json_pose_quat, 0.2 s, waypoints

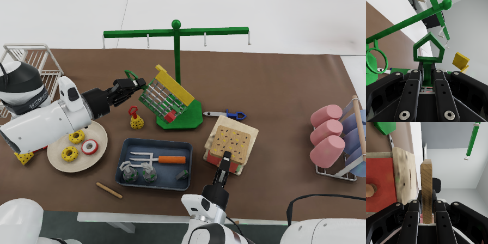R 288 -126 163, 94 -33 -7, 6 -4 100, 17. L 438 138 323, 64 -75 -16, -19 -36 91, 13. Camera -14 -2 856, 52 2 -85, 3 -100 0
{"right": {"position": [0.288, -0.126, 0.163], "rotation": [0.552, 0.599, 0.418, 0.402], "gripper": 0.017}, "left": {"position": [0.438, 0.138, 0.323], "rotation": [0.552, 0.752, 0.121, 0.338], "gripper": 0.013}}

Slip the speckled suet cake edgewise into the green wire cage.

{"right": {"position": [0.292, -0.123, 0.232], "rotation": [0.482, 0.647, 0.440, 0.394], "gripper": 0.016}, "left": {"rotation": [0.552, 0.753, 0.122, 0.337], "gripper": 0.000}}
